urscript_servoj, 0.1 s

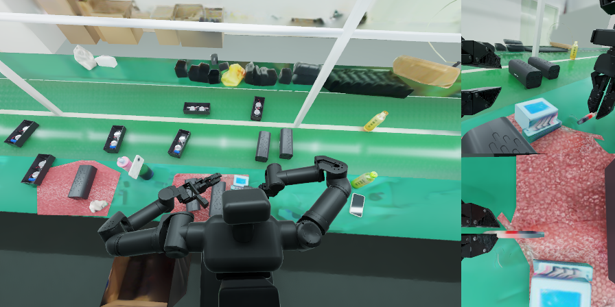R joints 91 -133 -66 -135 -83 64 -15, 246 -130 68, 0 12 -99, 100 -8 -1, 10. L joints 17 74 -22 -128 -36 -7 0, 349 112 180, 54 -76 -35, -33 19 -92, 31. Camera -43 37 1244, 46 0 -89, 0 -100 0
servoj([1.5852, -2.3155, -1.1486, -2.3477, -1.4516, 1.1241, -0.2552]) # right
rq_move(230) # right
servoj([0.2904, 1.2875, -0.3908, -2.2358, -0.6319, -0.1302, 0.0044]) # left
rq_move(181) # left

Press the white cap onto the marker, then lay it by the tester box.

servoj([1.6228, -2.4260, -1.1889, -2.2642, -1.5560, 1.1325, -0.3444]) # right
rq_move(255) # right
servoj([0.3547, 1.4020, -0.3373, -2.2144, -0.5752, -0.1503, 0.0954]) # left
rq_move(178) # left
